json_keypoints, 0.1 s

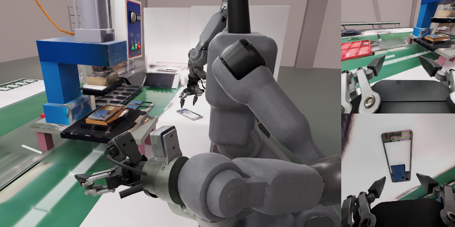R 223 -414 48, 19 -15 -97, 66 75 1, 87. L 300 464 203, 90 -35 -27, -37 -93 -2, 88. Camera 34 862 511, 21 -91 -37, -97 -23 1
{"right": {"points": [200.0, -396.5, 164.7, 187.4, -454.5, 47.6, 257.7, -374.2, 48.9]}, "left": {"points": [192.1, 506.3, 235.2, 279.6, 413.6, 202.3, 319.7, 514.1, 203.9]}}

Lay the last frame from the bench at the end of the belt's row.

{"right": {"points": [201.2, -397.0, 150.7, 188.2, -455.5, 33.6, 258.9, -374.3, 34.8]}}
